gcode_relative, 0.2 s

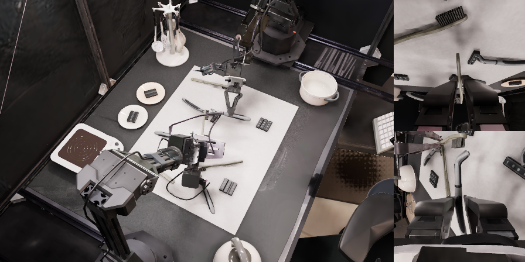R -6 -60 79, -19 76 -62, 30 -56 -77, 10. L 28 60 60, 20 -63 -75, 95 31 0, 3. Camera -244 589 989, 27 -49 -83, -88 -48 0

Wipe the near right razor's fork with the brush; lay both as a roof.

T1 G91 G1 X0.0 Y0.0 Z0.0 A0.0 B0.0 C0.0 S0.0
T2 G91 G1 X2.0 Y-12.6 Z2.5 A-1.0 B0.0 C0.7 S0.0
